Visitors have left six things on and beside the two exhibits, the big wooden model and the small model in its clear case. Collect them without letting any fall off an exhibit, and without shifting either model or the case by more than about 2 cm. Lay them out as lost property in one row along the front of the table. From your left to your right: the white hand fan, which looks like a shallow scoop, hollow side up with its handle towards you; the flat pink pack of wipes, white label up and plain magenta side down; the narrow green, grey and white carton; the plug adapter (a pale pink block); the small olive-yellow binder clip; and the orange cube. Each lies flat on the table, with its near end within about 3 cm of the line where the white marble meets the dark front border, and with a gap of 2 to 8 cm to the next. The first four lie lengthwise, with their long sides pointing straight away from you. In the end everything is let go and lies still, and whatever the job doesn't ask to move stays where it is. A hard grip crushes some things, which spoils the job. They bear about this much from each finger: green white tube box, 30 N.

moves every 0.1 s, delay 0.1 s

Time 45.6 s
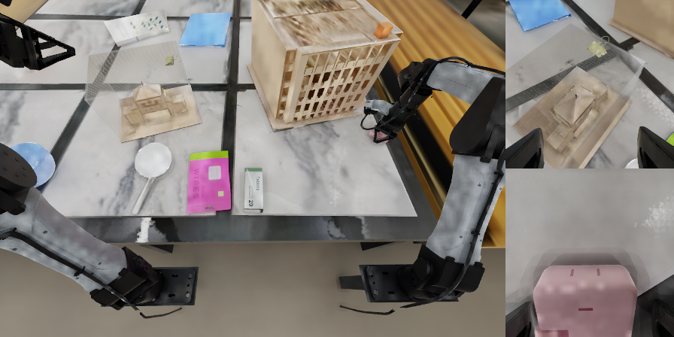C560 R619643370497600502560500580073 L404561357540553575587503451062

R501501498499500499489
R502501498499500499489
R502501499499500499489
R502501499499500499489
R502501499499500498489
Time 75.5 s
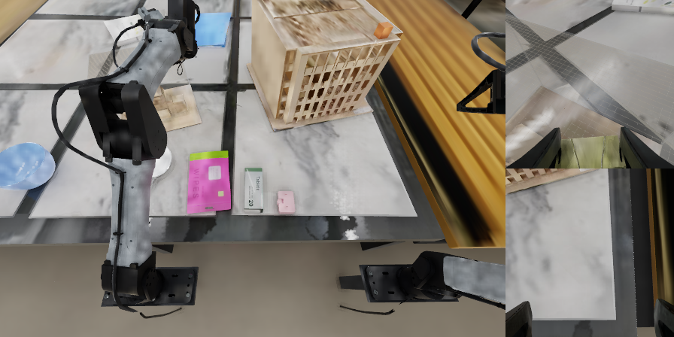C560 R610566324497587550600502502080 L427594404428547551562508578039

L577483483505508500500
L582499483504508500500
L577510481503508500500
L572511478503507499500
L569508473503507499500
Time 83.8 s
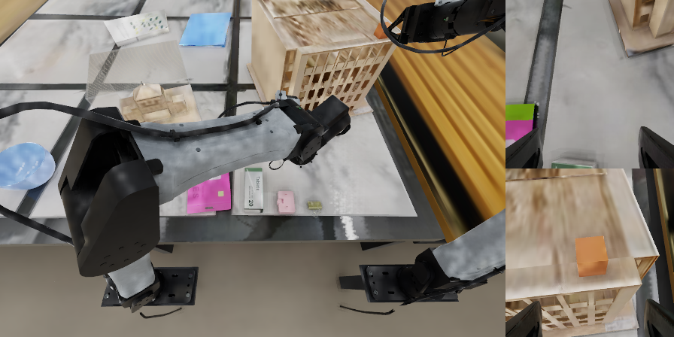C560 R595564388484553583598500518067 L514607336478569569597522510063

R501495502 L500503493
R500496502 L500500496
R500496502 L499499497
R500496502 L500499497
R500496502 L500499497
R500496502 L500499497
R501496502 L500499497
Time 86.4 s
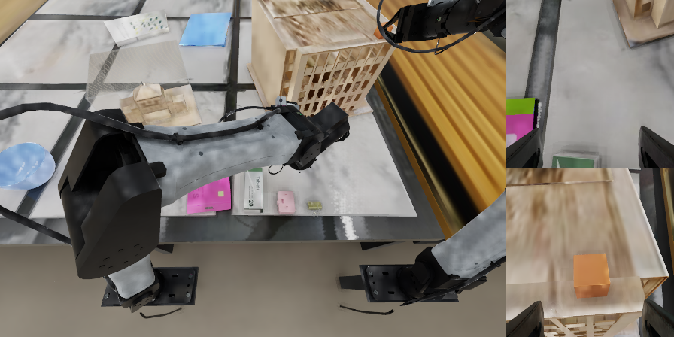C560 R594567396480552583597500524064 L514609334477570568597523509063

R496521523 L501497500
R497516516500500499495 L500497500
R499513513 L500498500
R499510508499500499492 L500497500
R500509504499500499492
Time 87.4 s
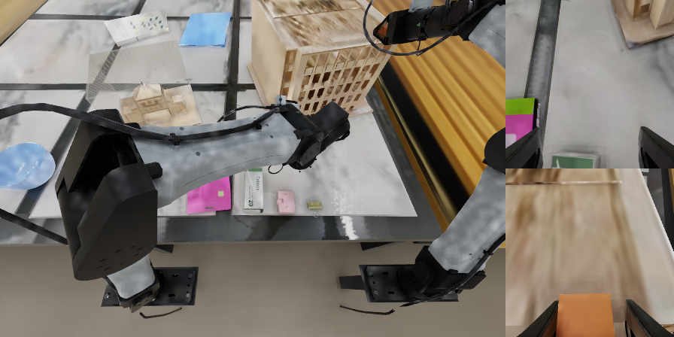C560 R593572405477550583596499527039 L514608334478570568597522508063

R499504498498499500492
R499504498498499500492
R499504499498499500492
R499504499498499500492
R499504499499499500492
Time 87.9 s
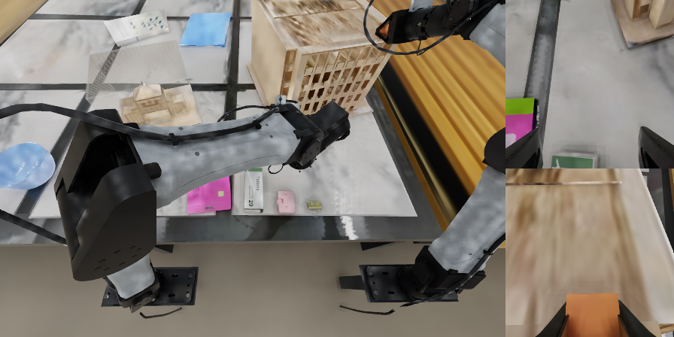C560 R593572405477550583596499527024 L514608334478570568597522508063

R499504498499499500492
R499505498498499500492
R499505498498499500495
R499505498499499500495
R499505498498499500506
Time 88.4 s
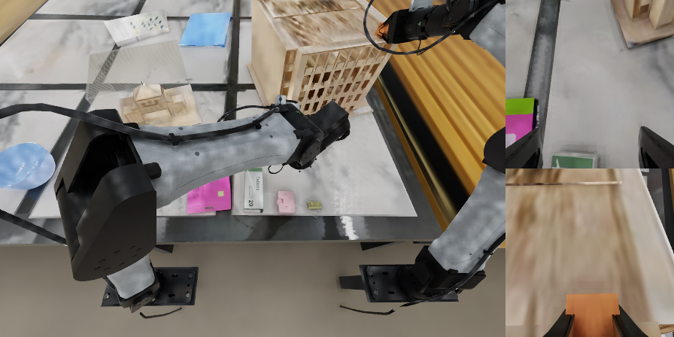C560 R593572405477551583596499527021 L514608334478570568597522508063

R499505498
R499505498
R499496498
R499488497
R498475497500498500500
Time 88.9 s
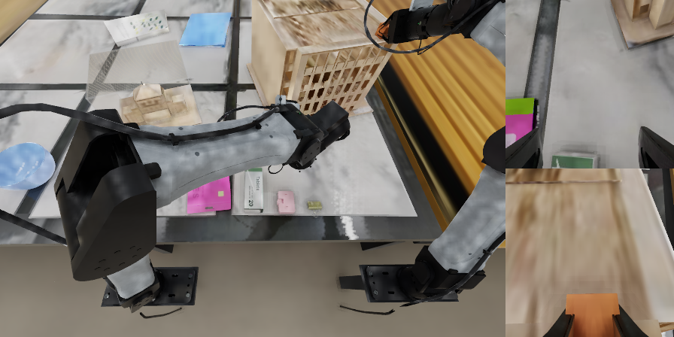C560 R593571404477552583596500527021 L514608334478570568597522508063

R498467496
R497479477501491498500
R496495457500484496500
R490518437498477495500
R486519426500473495500
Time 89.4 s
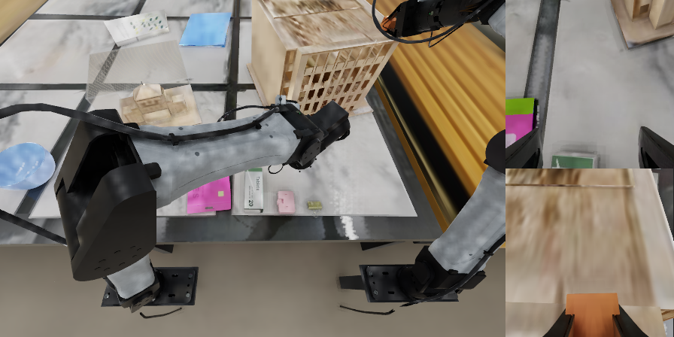C560 R590568398471555578594500535021 L514608334478570568597522508063

R485523421502471495500
R481529421502469495500
R480537421501469496500
R479540421500469497500
R480540422501469497500
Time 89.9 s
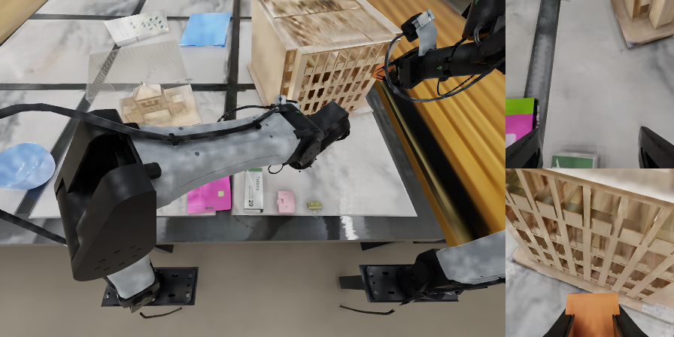C560 R584583368449560562577498564021 L514608334478570568597522508063

R480538421502469498500
R479538421503469498500
R478538422503469499500
R476539422504468500500
R475540422504467500500
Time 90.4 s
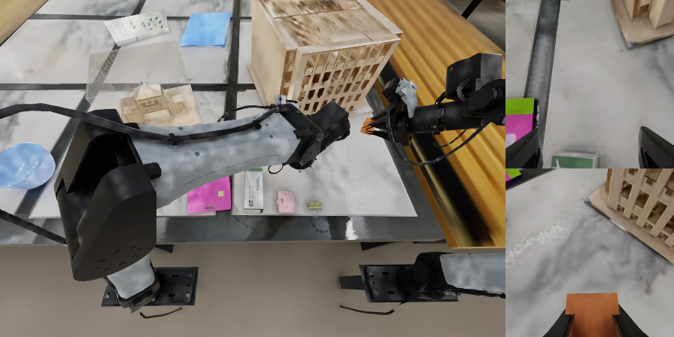C560 R576601339433565537548500587021 L514608334478570568597522508063

R475540421504468501500
R477540422505468501500
R480545426504470501500
R483551431502472501500
R488551448502479501500
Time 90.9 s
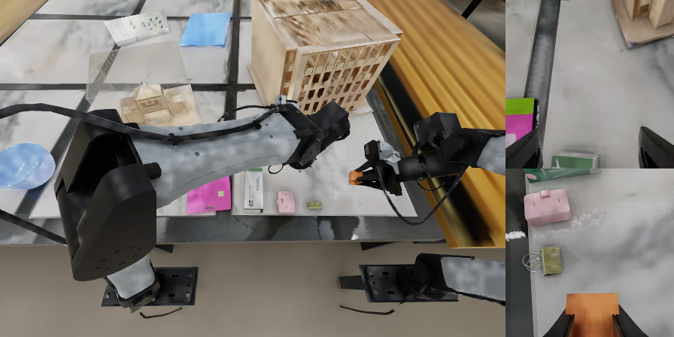C560 R568620310426567509513501599021 L514608334478570568597522508063

R492550465502486501500
R496541477500492502500
R497533480497496502500
R498523483497497502500
R498518484496498502500
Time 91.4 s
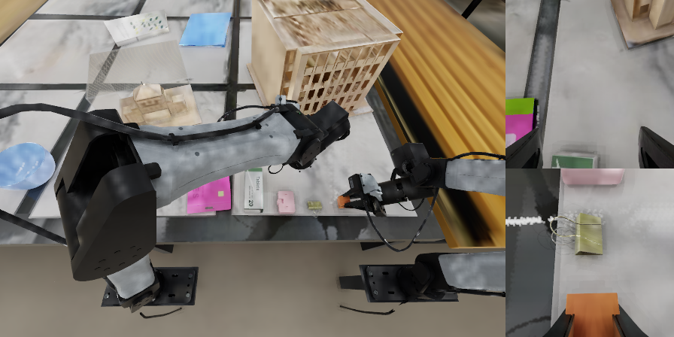C560 R566637302426567501499497600021 L514608334478570568597522508063

R498512484497499502500
R498507485497499502500
R498502488497499502500
R497498492497500503500
R497498492497500503500
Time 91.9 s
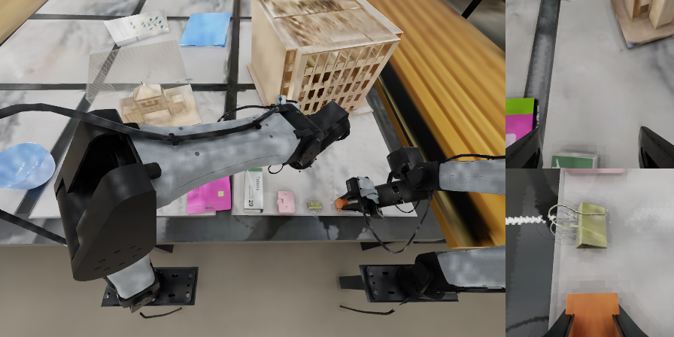C560 R566640302426567501499497600021 L514608334478570568597522508063

R497498493498500503500
R497498493498500503500
R497499493498500503500
R497499493498500503500
R497498493498500503500
R497498492497500503500
R497499492497500503500
R497499493498500503500
R497498493498500503500
R497498493498500503500
R497498493498500503500
R497498493498500503500
R497498493498500503540
R497498493498500503540
R498499493498500503522
R498499494
R499500494
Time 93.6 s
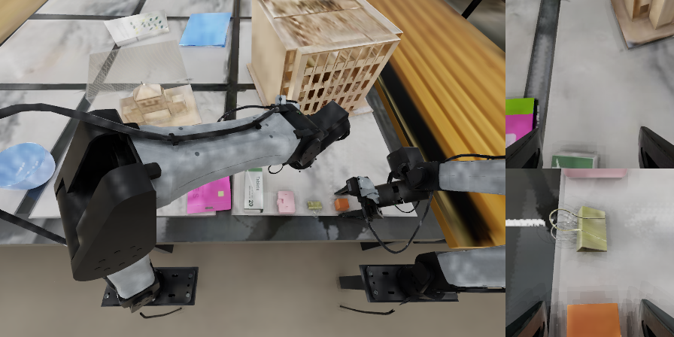C560 R566639302425566501499497600061 L514608334478570568597522508063

R500501494
R500501494
R504490499501501500500
R508480505503501500500
R513467509506501498500
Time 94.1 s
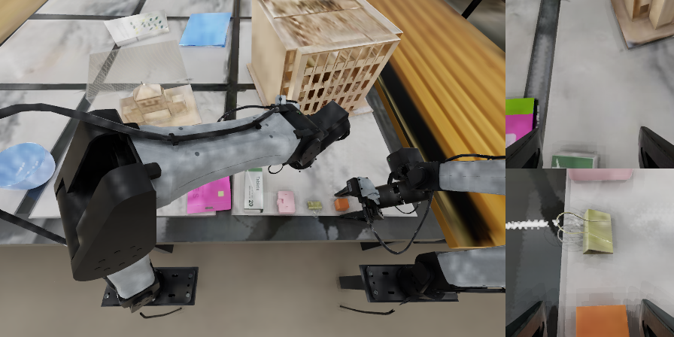C560 R566638300424565499499501600061 L514608334478570568597522508063

R518459514508501496500
R527448520504508491500
R535440527500515486500
R540444535498523483500
R541453536495528481500
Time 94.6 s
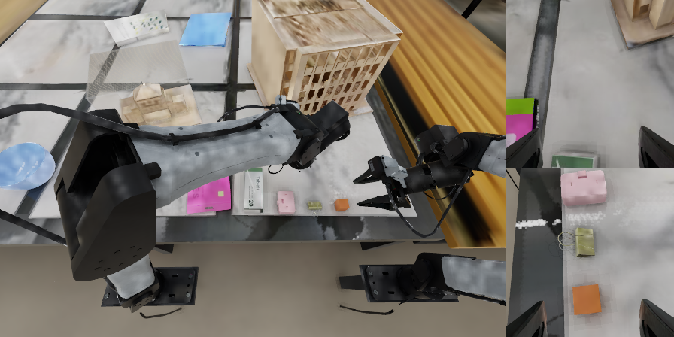C560 R573618305429570504508502600061 L514608334478570568597522508063

R536468527492528484500
R531476521492526486500
R523487511494519490500
R516493505497512493500
R505503498496504498500
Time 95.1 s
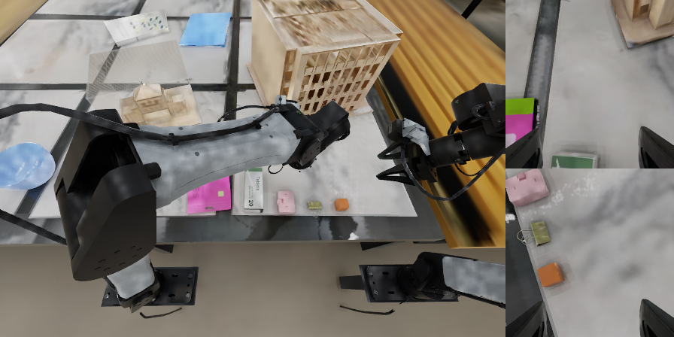C560 R582607315443580516536507593061 L514608334478570568597522508063

R497509496496499501500
R497509496496498501500
R498508496496499501500
R499506495
R499504496
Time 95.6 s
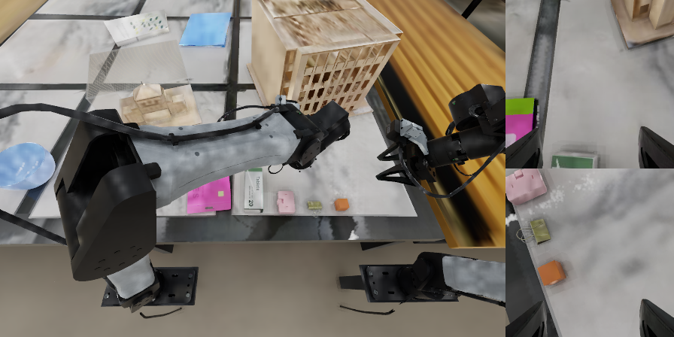C560 R582608315443581515536509593061 L514608334478570568597522508063

R499504496
R499504496
R499504496
R499504496
R499504496
R499504496
R499503497
R500502498
R500501499
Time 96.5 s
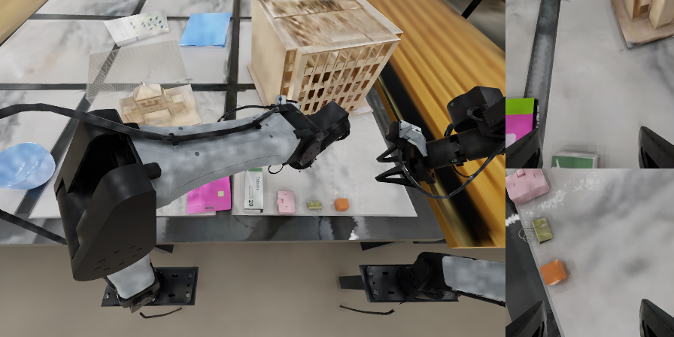C560 R582609315442581513536510593061 L514608334478570568597522508063

hold
hold
hold
hold
hold
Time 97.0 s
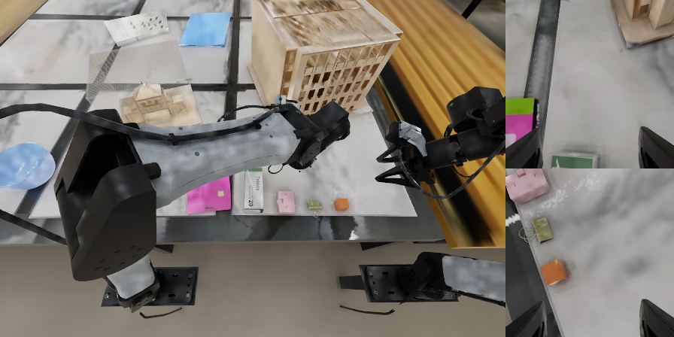C560 R582609315442581513536511593061 L514608334478570568597522508063

hold
hold
hold
hold
hold
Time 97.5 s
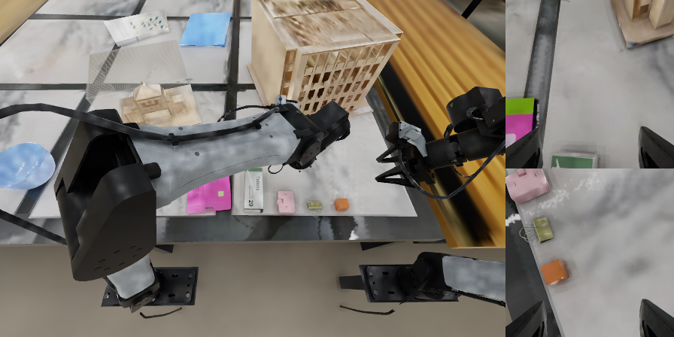C560 R582609314442581513536511593061 L514608334478570568597522508063

done
